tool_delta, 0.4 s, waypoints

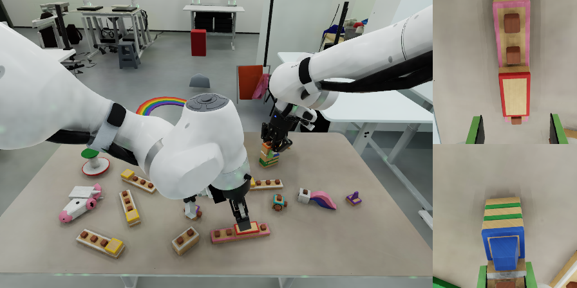R 193 525 628, -24 96 -12, 45 0 -89, 32. L 79 498 345, 25 97 5, -17 0 99, 53. Camera 584, 1 61 79, 100 -2 0

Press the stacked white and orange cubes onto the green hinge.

R500500500501500500522 L500500500500500500499
